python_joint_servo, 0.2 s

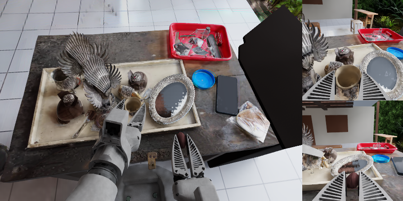R joints -106 -20 -26 -116 14 -6 -32, 306 -133 73, 98 -1 -18, -2 -100 -2, 27. L joints 78 -3 18 -111 0 56 1, 426 7 94, 84 -27 -47, -30 -95 0, 54. Base. Camera 183 1 568, 47 -10 -87, -11 -99 5
right.servo_j([-1.849, -0.349, -0.455, -2.028, 0.242, -0.106, -0.567])
right.gripper.move(0.027)
left.servo_j([1.366, -0.050, 0.322, -1.934, 0.007, 0.972, 0.016])
left.gripper.move(0.054)
base.move(0.000, 0.000, 0.000)

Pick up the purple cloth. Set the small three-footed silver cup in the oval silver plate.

right.servo_j([-1.835, -0.452, -0.400, -2.043, 0.333, -0.105, -0.394])
right.gripper.move(0.024)
left.servo_j([1.346, -0.028, 0.314, -1.961, -0.004, 1.013, -0.022])
left.gripper.move(0.036)
